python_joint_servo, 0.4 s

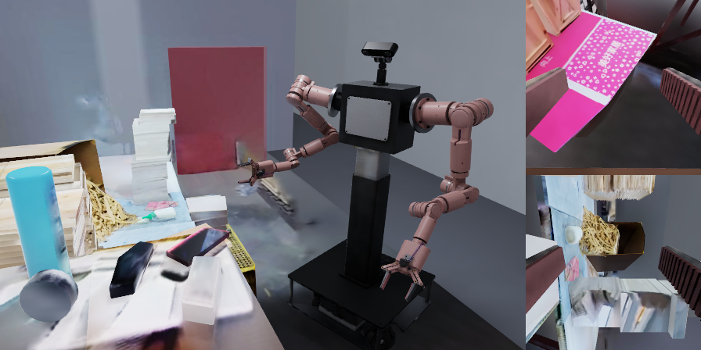R joints -134 124 125 -112 -31 -33 -51, 431 -491 178, 95 -30 0, 0 0 100, 81. L joints -82 -98 95 -98 19 43 -25, 581 444 35, 74 1 -68, -1 -100 -1, 81. Torso joints 123. Base. Camera 1652 913 851, -66 -67 -34, -71 70 0
right.servo_j([-2.331, 2.162, 2.177, -1.960, -0.545, -0.571, -0.896])
right.gripper.move(0.081)
left.servo_j([-1.426, -1.706, 1.656, -1.709, 0.329, 0.750, -0.443])
left.gripper.move(0.081)
torso.move(0.123)
base.move(0.000, 0.000, 0.000)

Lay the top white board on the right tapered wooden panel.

left.servo_j([-1.426, -1.706, 1.656, -1.708, 0.329, 0.749, -0.443])
torso.move(0.095)
